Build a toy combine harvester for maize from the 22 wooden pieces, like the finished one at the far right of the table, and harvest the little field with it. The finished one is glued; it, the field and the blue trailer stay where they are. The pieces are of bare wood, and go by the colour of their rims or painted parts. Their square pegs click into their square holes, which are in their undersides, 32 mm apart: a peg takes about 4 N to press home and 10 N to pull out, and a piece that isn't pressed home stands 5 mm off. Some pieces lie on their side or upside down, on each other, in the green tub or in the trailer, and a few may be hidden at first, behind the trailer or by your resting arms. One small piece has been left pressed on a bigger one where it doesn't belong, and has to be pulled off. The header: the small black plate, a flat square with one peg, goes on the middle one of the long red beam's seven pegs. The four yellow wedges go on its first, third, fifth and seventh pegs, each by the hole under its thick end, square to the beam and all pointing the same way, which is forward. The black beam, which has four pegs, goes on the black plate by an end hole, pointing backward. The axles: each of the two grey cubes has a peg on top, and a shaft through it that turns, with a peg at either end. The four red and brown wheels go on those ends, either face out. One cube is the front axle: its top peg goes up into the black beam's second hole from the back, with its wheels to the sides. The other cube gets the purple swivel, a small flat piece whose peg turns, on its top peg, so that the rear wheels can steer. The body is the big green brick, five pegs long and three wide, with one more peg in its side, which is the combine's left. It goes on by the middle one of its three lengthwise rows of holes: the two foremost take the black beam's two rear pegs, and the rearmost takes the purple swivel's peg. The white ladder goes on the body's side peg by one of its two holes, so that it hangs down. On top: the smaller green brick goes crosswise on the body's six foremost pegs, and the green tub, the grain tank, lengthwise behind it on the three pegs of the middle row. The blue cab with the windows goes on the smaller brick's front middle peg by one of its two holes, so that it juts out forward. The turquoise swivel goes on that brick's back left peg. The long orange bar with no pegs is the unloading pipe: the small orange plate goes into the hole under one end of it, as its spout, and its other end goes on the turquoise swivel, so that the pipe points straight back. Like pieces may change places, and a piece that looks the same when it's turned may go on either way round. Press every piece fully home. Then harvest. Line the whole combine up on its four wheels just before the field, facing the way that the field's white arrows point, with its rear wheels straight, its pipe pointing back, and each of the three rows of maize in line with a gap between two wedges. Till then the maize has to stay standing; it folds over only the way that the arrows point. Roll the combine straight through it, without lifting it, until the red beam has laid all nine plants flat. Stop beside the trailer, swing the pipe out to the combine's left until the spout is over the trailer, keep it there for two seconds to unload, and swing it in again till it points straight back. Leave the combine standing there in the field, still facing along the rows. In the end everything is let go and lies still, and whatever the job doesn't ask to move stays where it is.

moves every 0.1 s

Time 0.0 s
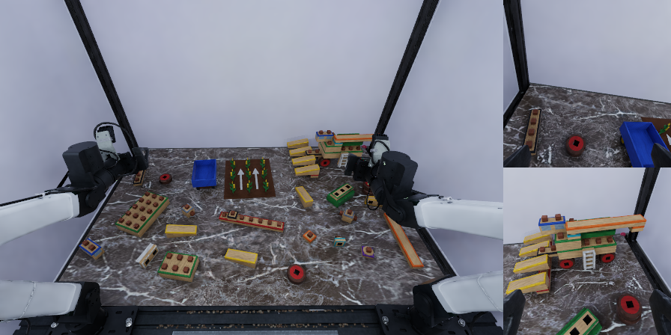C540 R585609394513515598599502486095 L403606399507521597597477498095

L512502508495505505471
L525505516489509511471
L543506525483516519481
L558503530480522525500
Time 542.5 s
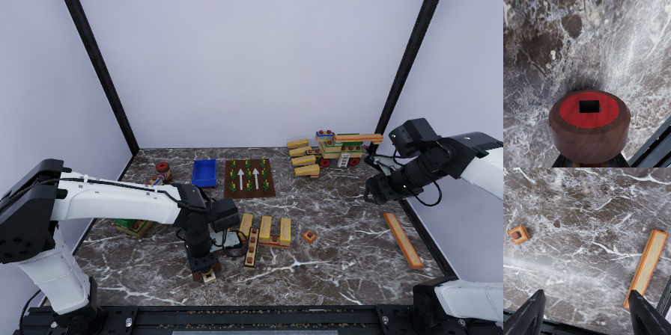C540 R580616356489591540597500526063 L463652327498600499540500408031

L500505500
L499504500
L499504500
L499504500
L499504500
L499504500
L499504500
L499504500500500500536
L499504500500500500536
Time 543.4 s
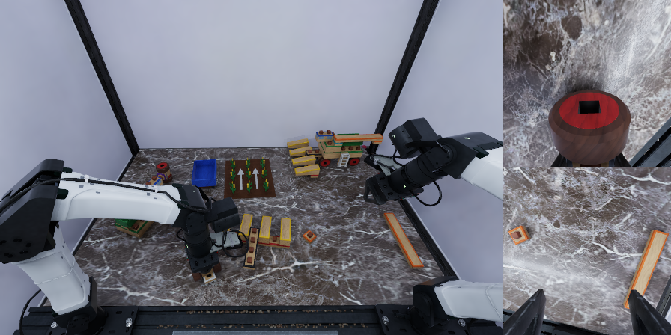C540 R580616356489591540597500526063 L463653327498600499540500408048

L499504500500500500533
hold
hold
hold
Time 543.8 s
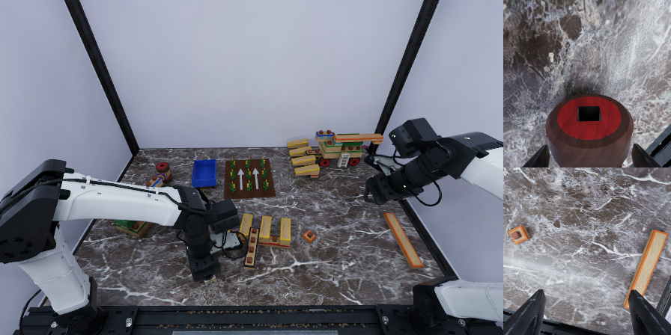C540 R580616356489591540597500526063 L463654327498600500540500408065

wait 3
L500481501
L501463501
L510446506503492499500
L518435511506485498500
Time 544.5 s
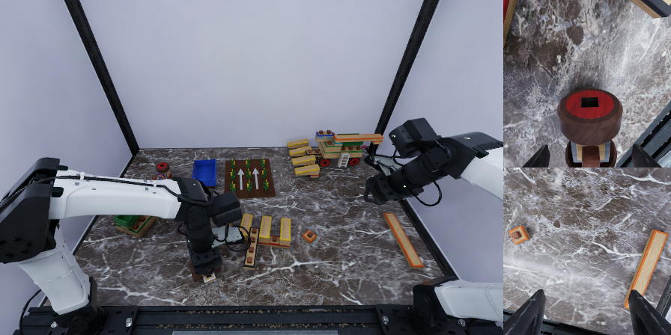C540 R580616356489591540597500526063 L466645329499600500541500409065

L526450515510472497500
L530470518513462498500
L533493519513455498500
L537504522513451496500
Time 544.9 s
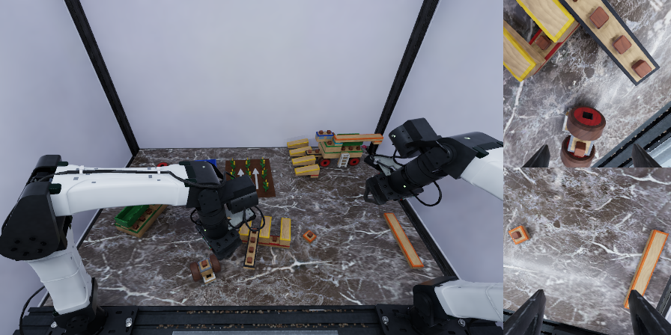C540 R580616356489591540597500526063 L477637333502599510566506425065

L541503524515449491500
L545498525517449487500
L544496524517453484500
L541496522515458484500
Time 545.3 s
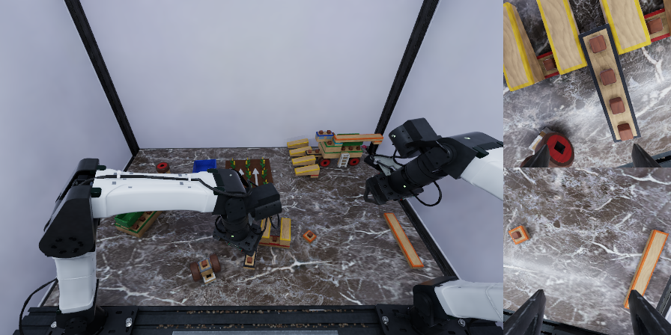C540 R580616356489591540597500526063 L489640337501598522591508460065

L530502520512468486500
L523506520510476489500
L514504516508484492500
L510500513507490494500
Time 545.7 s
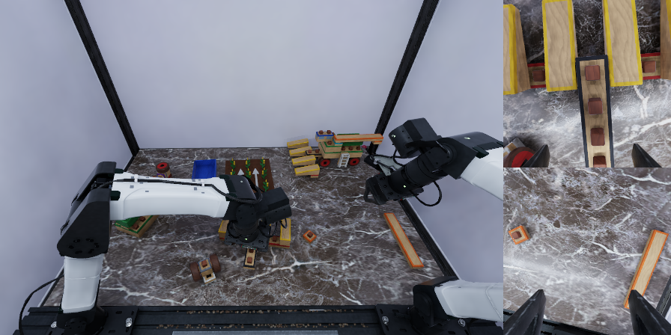C540 R580616356489591540597500526063 L494643340504596528598502480065

L506496510506493496500
L504495508505495497500
L503496507504496498500
L503496507504497498500
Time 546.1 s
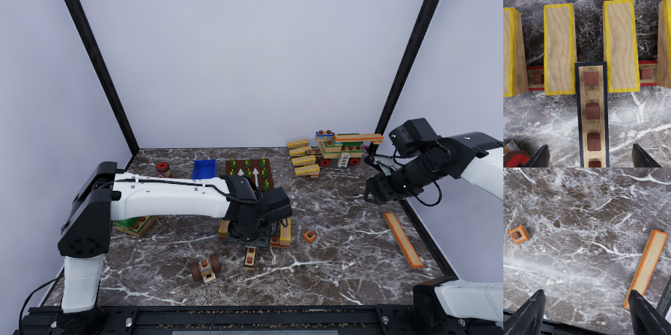C540 R580616356489591540597500526063 L495643341504595530598501483065

L502496506503497498500
L502497504503498499500
L501497502
L501498501
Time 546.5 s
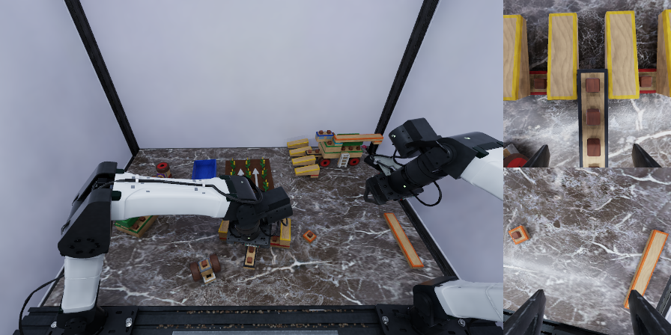C540 R580616356489591540597500526063 L495642342504594533599501485065

L502498500
L502498500
L502498499
L501499499
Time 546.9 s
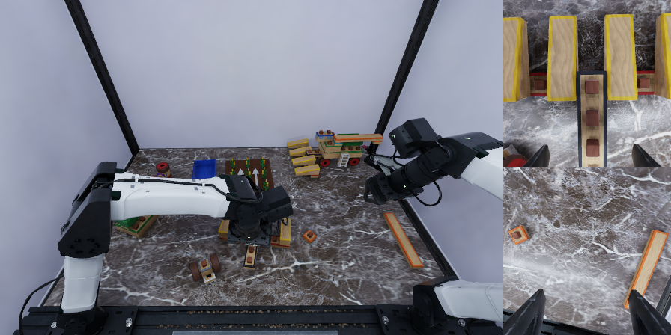C540 R580616356489591540597500526063 L495642343505594533599500485065

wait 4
L500506501
L501511503
L501518505
L501525507499501500500
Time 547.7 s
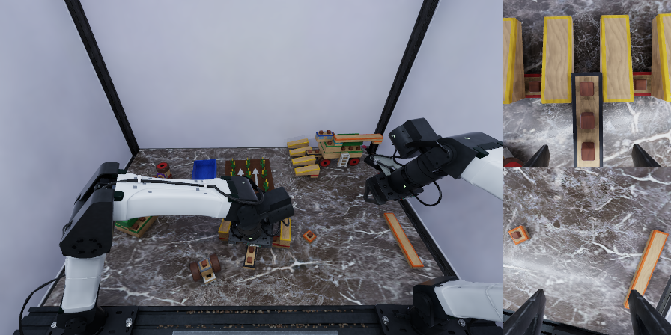C540 R580616356489591540597500526063 L497643343506594534599499485065

L498530509
L497534510
L498530511
L498527510
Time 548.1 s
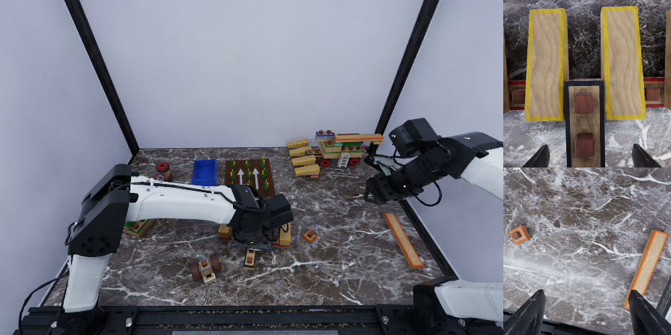C540 R580616356489591540597500526063 L497651345506594534599500485065

L498518507
L497513503
L496509502
L494508501
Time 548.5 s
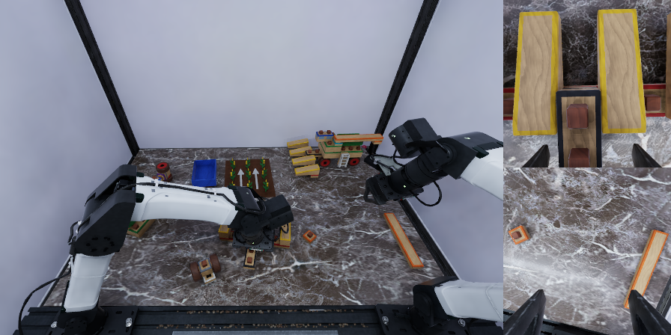C540 R580616356489591540597500526063 L498653346507594534599498484065

L493509501
L493509501
L494507501
L497504500
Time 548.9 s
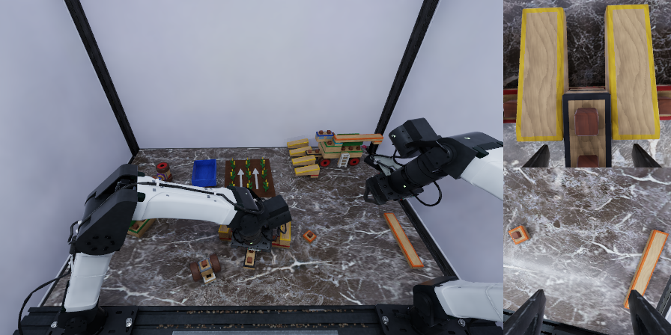C540 R580616356489591540597500526063 L497654346506594533599500484065

L499503499
L499502498
hold
hold
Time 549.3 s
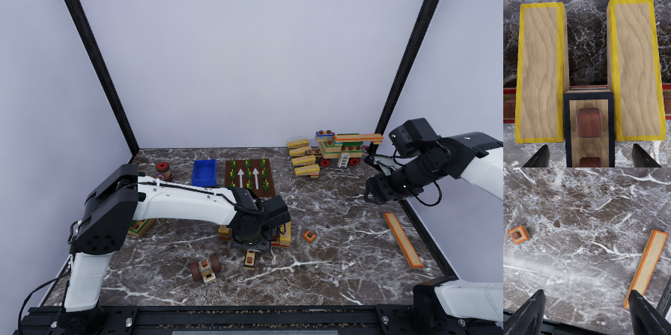C540 R580616356489591540597500526063 L496655346505594532599500484065

hold
hold
L500499501
L500499502
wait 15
R485502509501502505500 L501500500501500500460
R470504519502504511500 L501500500501500500460
R448506528503507519500 L501500500501500500460
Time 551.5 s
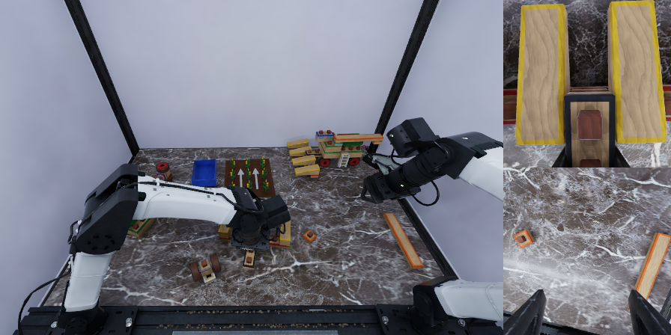C540 R578615357488591541597502525063 L496655346506594532599500484031

R431508535503510526500 L501500500501500500470
R420509532502512531500 L501499500501500500470
R415505528501513535500 L501500500501500500470
R412501519499513537500 L498483500501498500490
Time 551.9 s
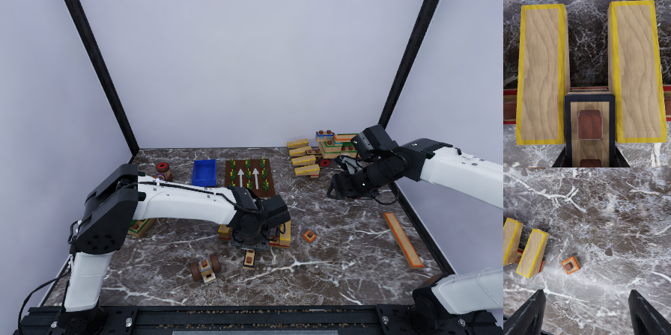C540 R555623365469587539595526517063 L496655346505594532599500484031

R410496513497513539500 L496467500
R409497503493511539500 L476454491500488500490
R409498496490510539500 L458445483499478499490
R411496486486508538500 L435448474500468498490
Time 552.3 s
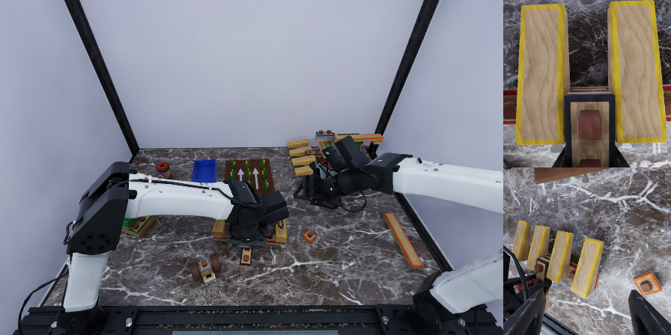C540 R530627364447577535583555506063 L491648344501595531600501494031

R412493480484507538500 L421453468501463498490
R416492471480505537500 L418467467502463499490
R419493464478503536500 L422478471503463501490
R426500458476501533500 L442492480504471501490
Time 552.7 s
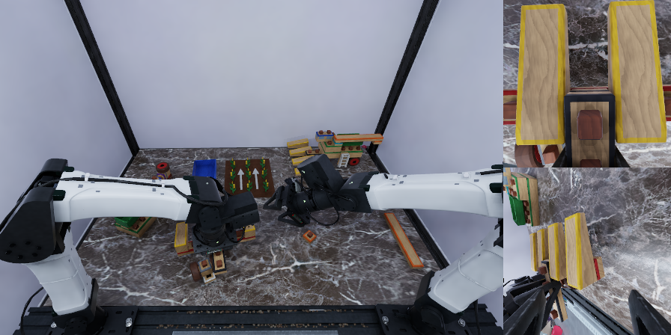C540 R507631354428565523565576491063 L470640335492596528597500526031

R432507454475500530500 L458501487504479501490
R445514456477499526500 L474504496504487501490
R455517460479499524500 L483503502504492500490
R468509469484499520500 L490499506505496498490
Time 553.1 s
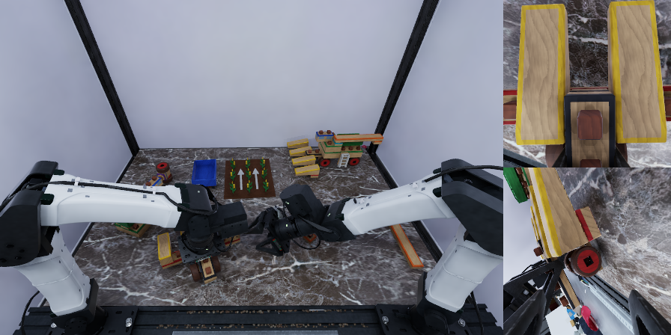C540 R494641341418557509553581474063 L463643332486595526593503538031

R475501476489499518500 L491498509505497498490
R481487486494499516500 L491496507505498499490
R484482492498499513500 L492493507504498499490
R489483496500499510500 L492491505504499499490
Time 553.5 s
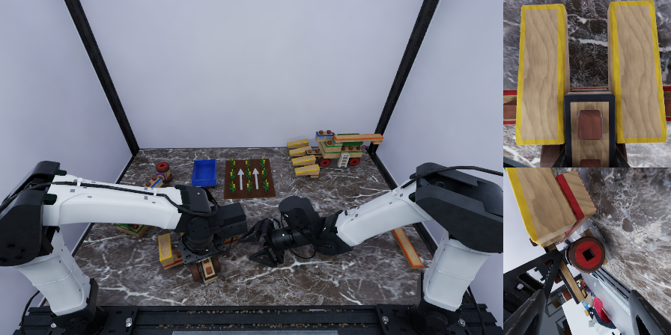C540 R490644335413549504545582465063 L463645333487595527592502539031

R491486497500499507500 L492491504504499499490
R493490496500499505500 L491491504504499500490
R494492495500499504500 L491491504504499500490
R495493496500499504500 L492492503503499500490
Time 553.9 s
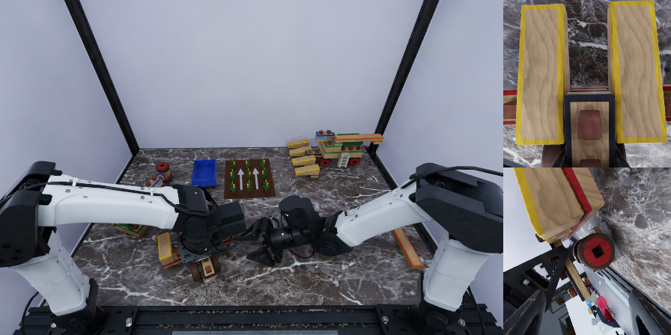C540 R488642335411545504541584466063 L462644334488595529592499539031

R497496498 L493494502
R499498500 L494498501
L495501499
R501502500 L497502499
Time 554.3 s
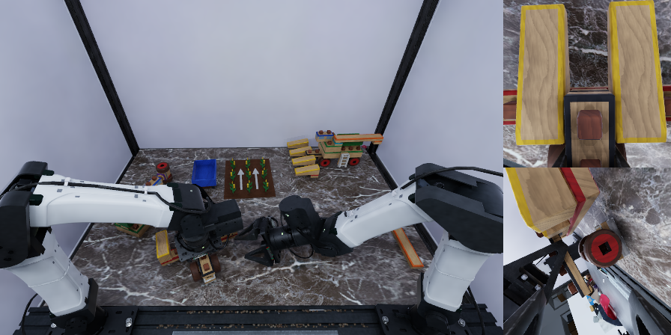C540 R487640335410543504539586466063 L461642335488594531592499539031

R501502500 L498502499
R501502500
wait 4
L500503500
L500505501
L500507501
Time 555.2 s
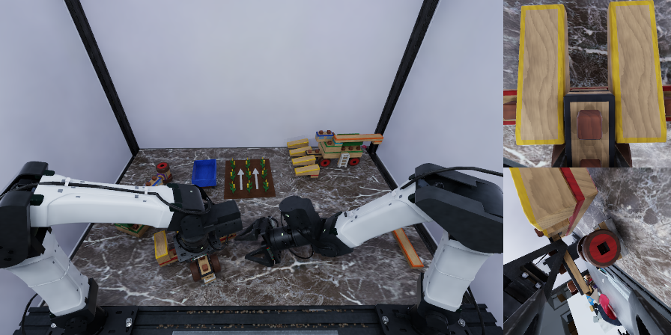C540 R488641334410543504539585466063 L460643334487594530592500540031

L501508502
L503507502
L505505502
L506503502
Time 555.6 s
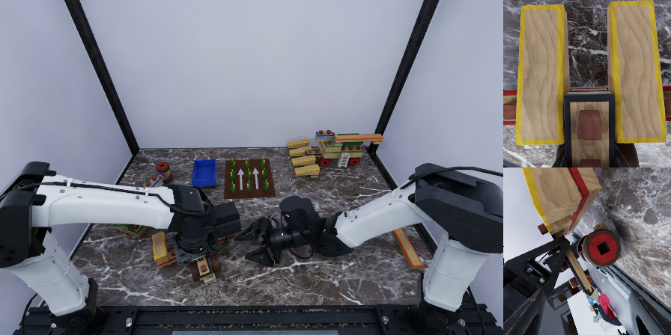C540 R488641334410543504539585466063 L459644334486594530592501540031

L506503502
L505503502
L505503501
L503503501
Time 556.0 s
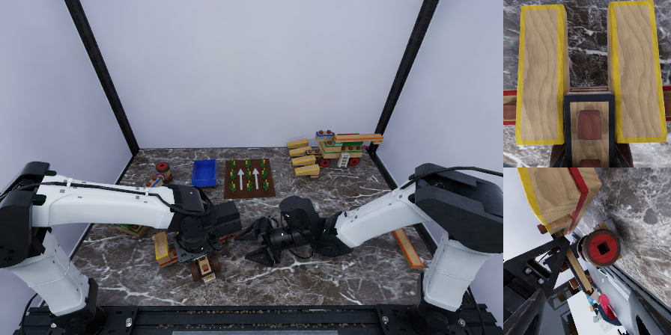C540 R488641334410543504539585466063 L460644335487594530591499540031

L501503500
L500502500
hold
hold
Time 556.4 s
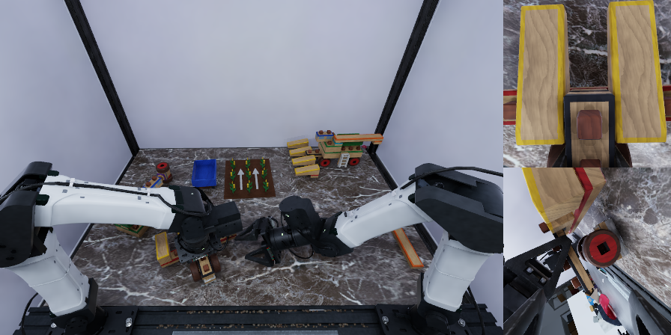C540 R488641334410543504539585466063 L460645335487594530592499540031

hold
L500502499
L500504499
L500504499
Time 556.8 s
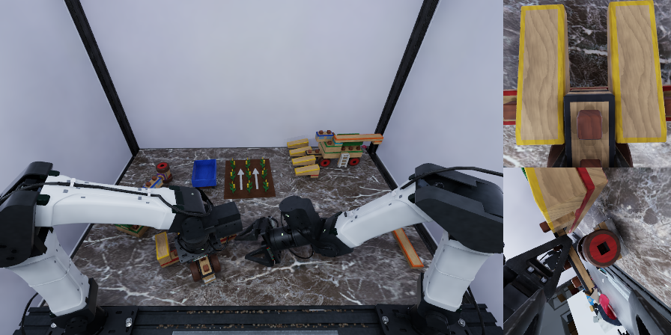C540 R488641334410543504539585466063 L460645335487594530592500540031

L500503499
hold
hold
hold
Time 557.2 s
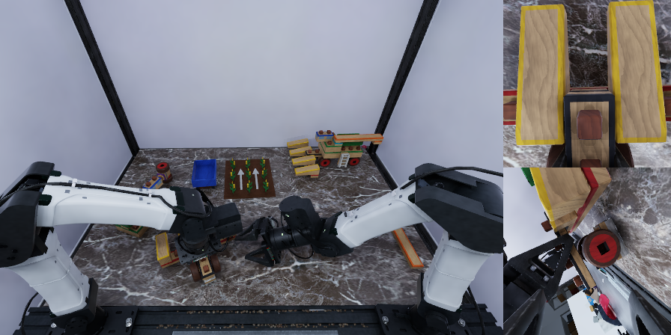C540 R488641334410543504539585466063 L460646335487594530592500540031

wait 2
L500502499
L500504499
L500504499
L501502500
hold
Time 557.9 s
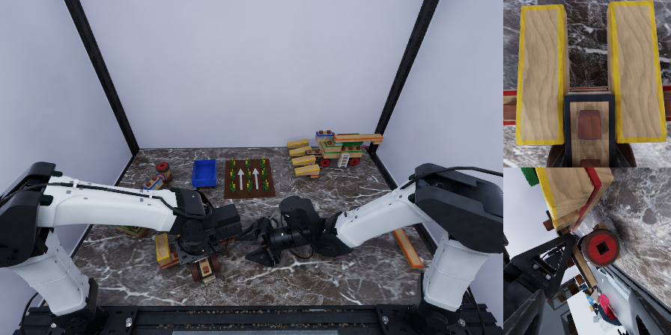C540 R488641334410543504539585466063 L460647335487594530592500540031

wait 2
L501501499
L501502499
L500503499
L500504499
L498507498500500501490
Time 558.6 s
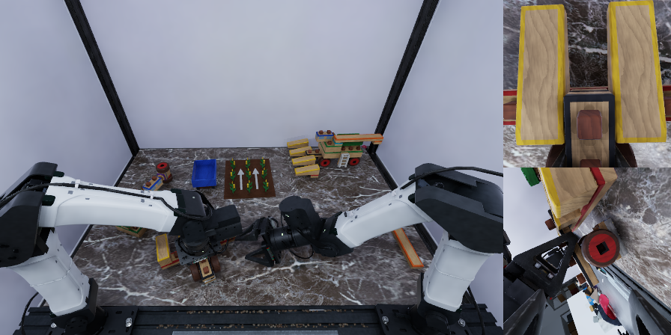C540 R488641334410543504539585466063 L460647335487594530592500540031

L497509497499500502490
L496510497499500503490
L495510497499500503490
L495508497499500503490
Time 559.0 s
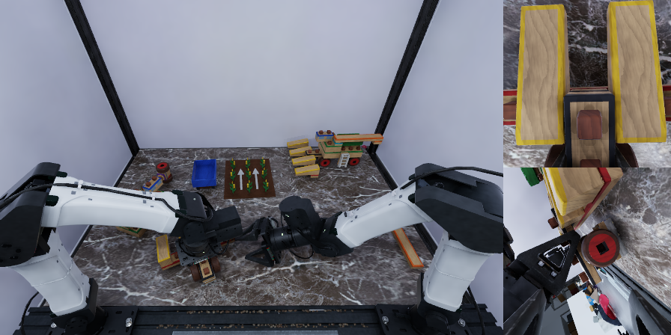C540 R488641334410543504539585466063 L460649335487594530592500540031

L495507497
L496505498
L498499499500500501490
L500494500500500500490
L500494500
L500494500
L500494500
L500494500
L500494500
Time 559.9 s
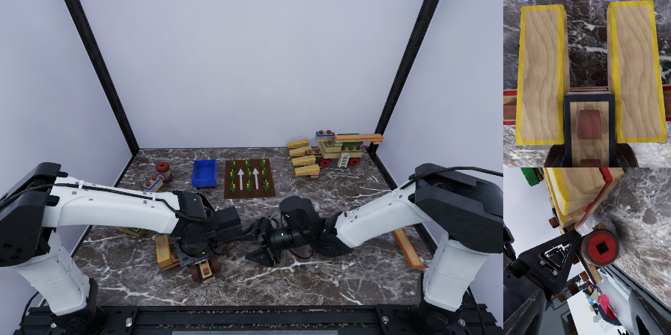C540 R488641334410543504539585466063 L459649335486594530592501540031

L501495500
L502495500
L502496501
L502497501
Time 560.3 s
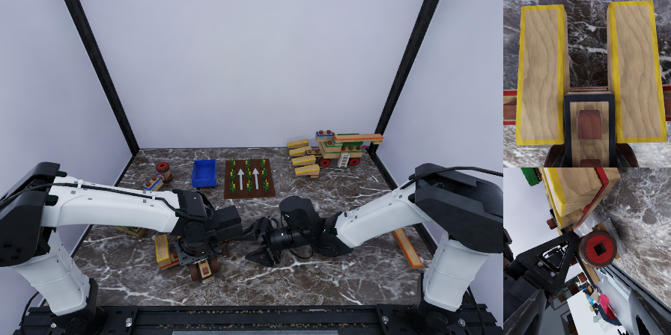C540 R488641334410543504539585466063 L459648335486594530592501540031

L502498501
L502498500
hold
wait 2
R505489513505501497500 L501489500
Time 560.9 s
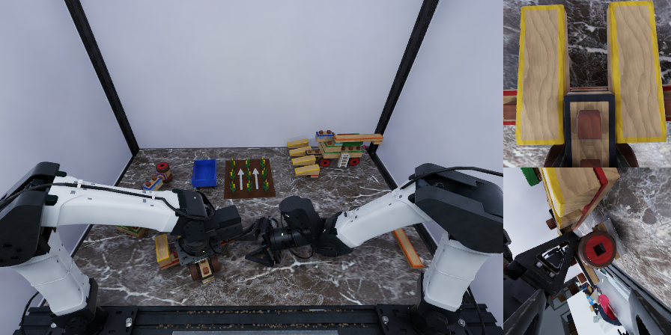C540 R488641334410544504540585465063 L460648335486594530592501540031

R510478525510503494500 L501478500
R521461539517504490500 L507465504500501499490
R528441552523505490500 L511457507499503499490
R542443557528504486500 L523467516497506501490
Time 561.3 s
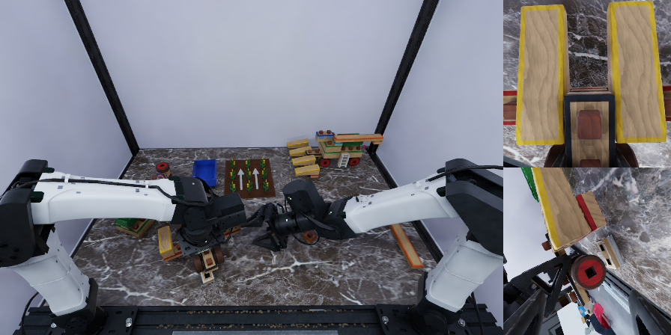C540 R493632345414550513545585474063 L464637337490594531592497538031

R555460555529504480500 L531481522495509502490
R567484548527502472500 L535500529493511505490
R573496542525501468500 L537514532491513506490
R578494536524498466500 L538517533491515505490
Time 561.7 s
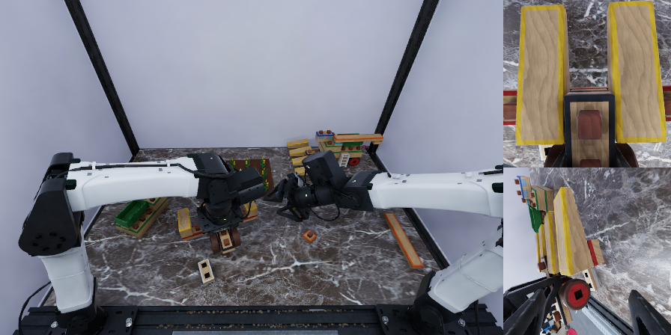C540 R512626360428562530563577490063 L476633347492595529595499530031

R581488530523496466500 L540515535492515502490
R583483522521493466500 L539516537493516501490
R585482515519492465500 L537520538493516500490
R586483505515490464500 L531529537494516501490
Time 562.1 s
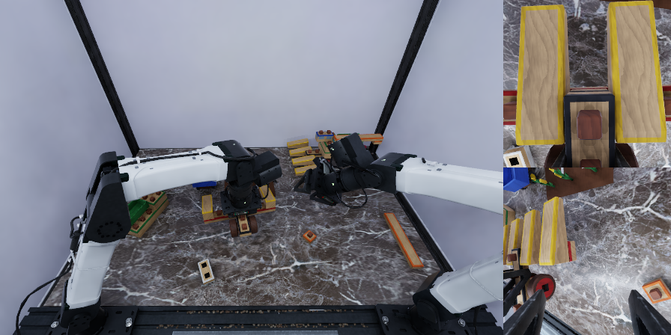C540 R536623368448575541583556503063 L489635360496596526598499518031

R587484497512489463500 L527535535494515500490
R586484486508487463500 L520538525495513500490
R586484479505486463500 L517538519496510499490
R577485471501485466500 L513533510497507498490
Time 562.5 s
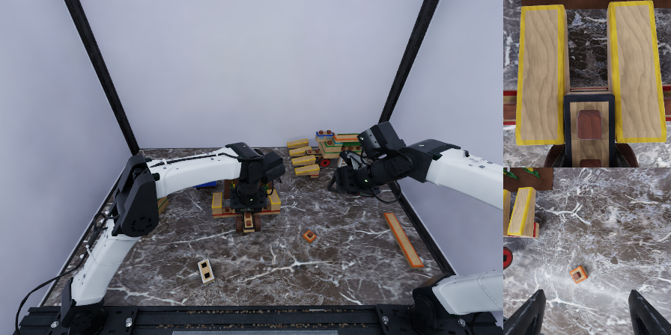C540 R561619366470585544596526513063 L492645368495597522600504507031

R570487467499485469500 L513529507499505496490
R554490468497487475500 L512524505499503496490
R542492471497489479500 L508525503499501497490
R526492481498492486500 L506522502
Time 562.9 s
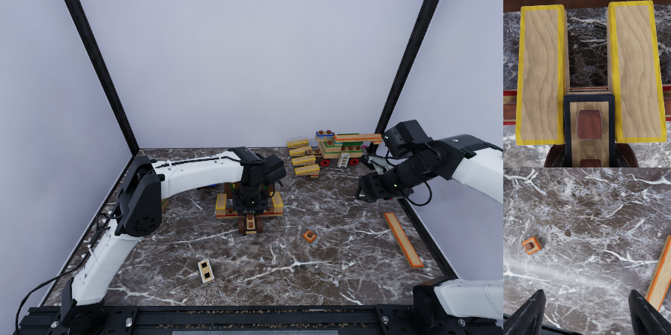C540 R576618358485591540597506523063 L494648369497597523600502504031

R515492489499494491500 L505524502
R509491496501497495500 L504521501
R506491499502498497500 L504519501
R505491500502499498500 L504518501
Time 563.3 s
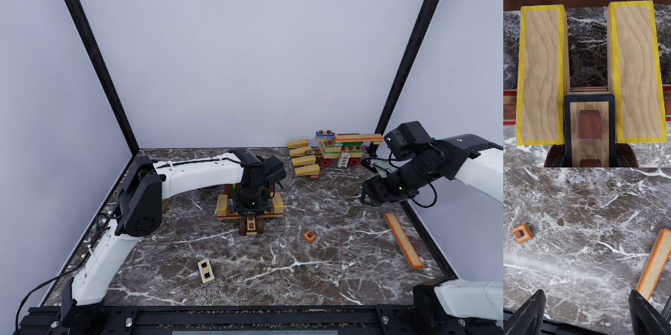C540 R578618356488592537596502526063 L495649369498597523600501504031

R505490501502499498500 L503518500
R504491501 L503518500
R503494500 L502517500
R502498499 L502511501
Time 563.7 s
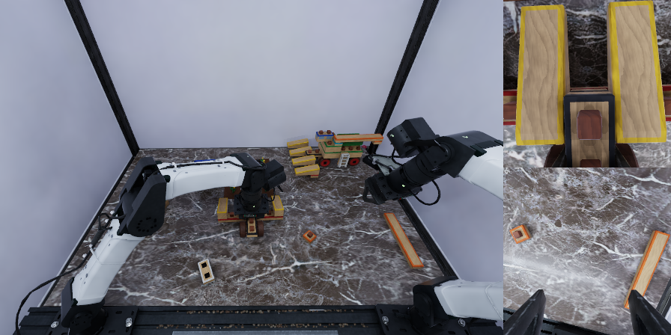C540 R579616356489591539596500527063 L495653369498598521600501504031

L502503501
L502500501
hold
hold
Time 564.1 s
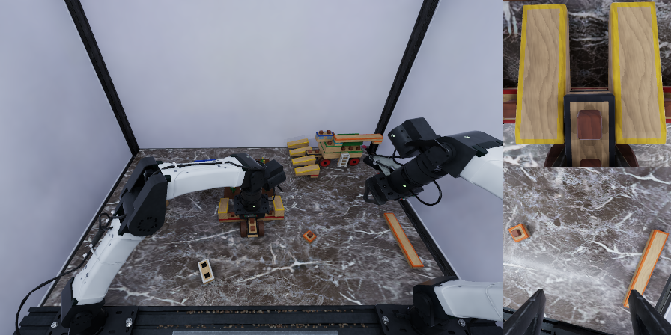C540 R580615356489592539596500527063 L496654369499598521600500505031

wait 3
L499500499500500501514
L499500499500500501514
L499500499500500501513
hold
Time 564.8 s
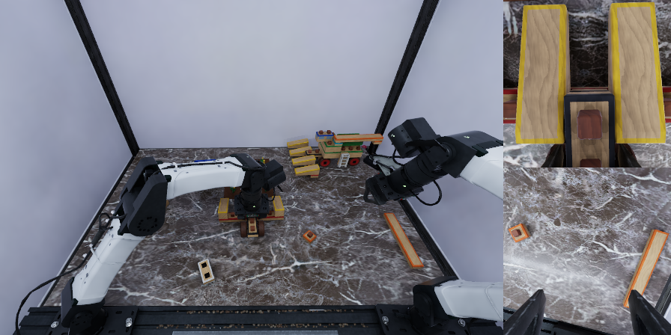C540 R580615356489592539596500527063 L496654369499598521600500505043

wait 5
L499483500
L499466500
L500443502501501498500
L498429502501502498500
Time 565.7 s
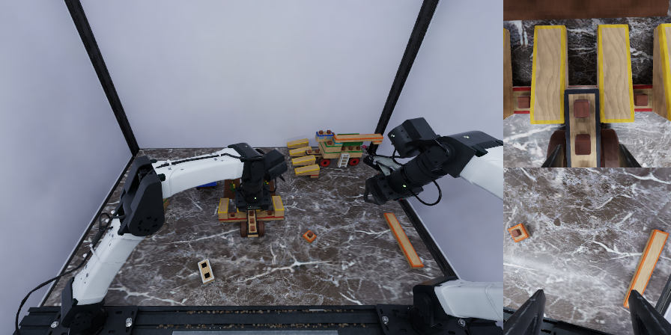C540 R580616356489592539596500527063 L498642371502597524600496504043

L489425502501506498500
L482426502501509499500
L463450515499511502500
L451467530498513503500
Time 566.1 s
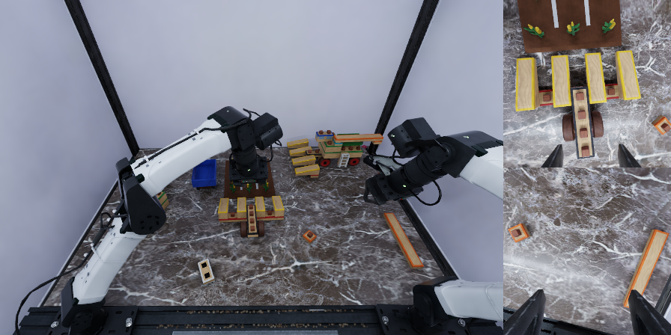C540 R580616356489592539596500527063 L494619375509595529600491497043

L441491542496513505500
L440494548497514503500
L443492545499516500500
L448487542501518497500
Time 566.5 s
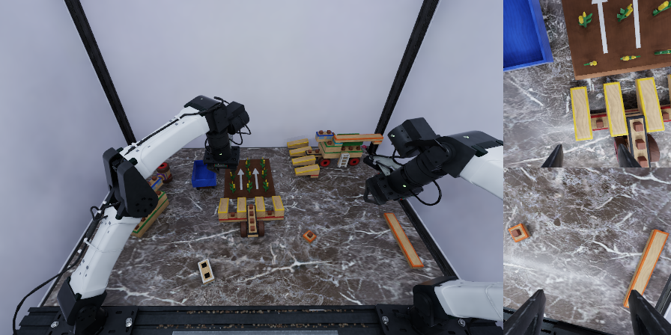C540 R580616356489592539596500527063 L473623392503597522600500491043

L449484539503518496500
L449481540505518494500
L446483537506518495500
L444484536507518495500
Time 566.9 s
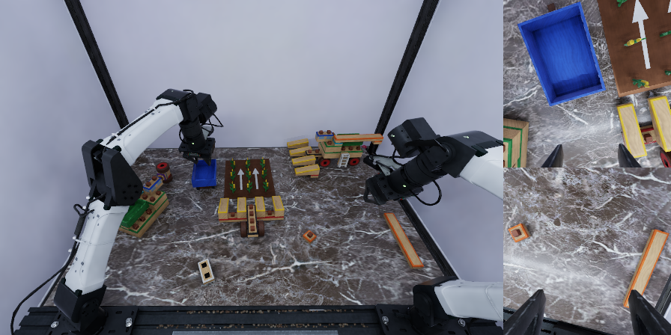C540 R580616356489592539596500527063 L452623405504598521598501480043

L442484532508518495500
L442483530509518495500
L441486527510517495500
L441489526511516496500
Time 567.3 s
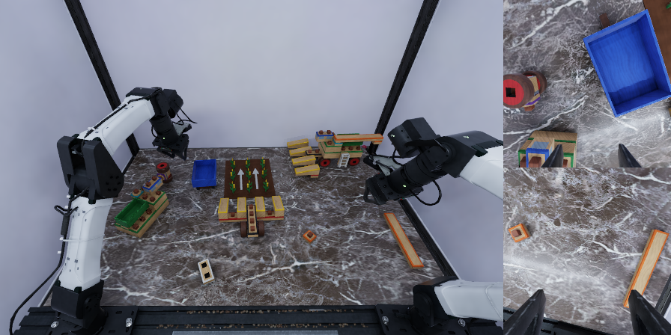C540 R580616356489592539596500527063 L429624414506597522596501471043

L443500524511513495500
L446508525511510495500
L455513522511507494500
L463513521512505494500
